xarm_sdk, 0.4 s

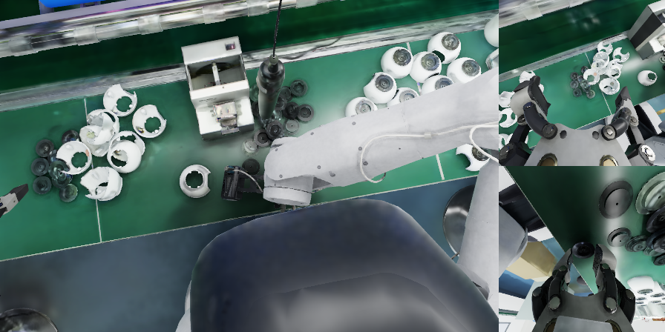R 263 -60 29, -1 -1 -100, 95 -30 -1, 38. L 355 449 229, 76 -29 -59, -38 -93 -3, 121. Camera 191 24 902, 15 -3 -99, -18 -98 0
right.set_servo_cartesian([262.8, -59.9, 29.0, -179.7, 0.4, 72.4])
right.set_gripper_position(269)
left.set_servo_cartesian([355.0, 449.4, 229.2, -177.1, -53.9, -24.5])
left.set_gripper_position(850)

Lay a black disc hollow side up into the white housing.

right.set_servo_cartesian([279.1, -6.0, 73.7, -180.2, 0.2, 73.0])
right.set_gripper_position(170)
